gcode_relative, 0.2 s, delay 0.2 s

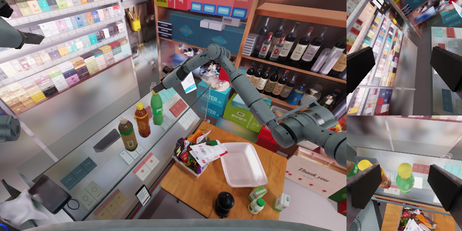R 690 61 669, 32 67 -67, 90 -44 -1, 73. L 531 420 977, 89 2 -45, -30 -70 -64, 88. Base. Camera 24 0 1125, 71 0 -70, -1 -100 0

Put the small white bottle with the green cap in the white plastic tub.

T1 G91 G1 X0.0 Y0.0 Z0.0 A0.0 B0.0 C0.0 S73.6
